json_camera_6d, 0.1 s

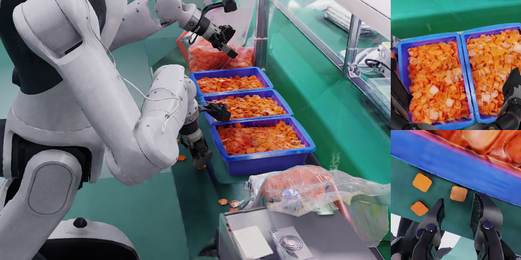R 10 78 1371, 25 74 62, 53 43 -73, 36. L 121 -252 1563, 82 47 34, 5 53 -85, 121. Camera 787, 0 -86 -51
{"right": {"position": [0.010, 0.078, 1.371], "rotation": [0.808, -0.514, 0.288, 0.532, 0.427, -0.731], "gripper": 0.036}, "left": {"position": [0.121, -0.252, 1.563], "rotation": [0.575, -0.710, -0.407, 0.051, 0.528, -0.848], "gripper": 0.121}}

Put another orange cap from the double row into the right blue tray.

{"right": {"position": [0.015, 0.089, 1.379], "rotation": [0.809, -0.512, 0.288, 0.531, 0.428, -0.731], "gripper": 0.037}, "left": {"position": [0.121, -0.252, 1.563], "rotation": [0.575, -0.710, -0.407, 0.051, 0.528, -0.848], "gripper": 0.121}}
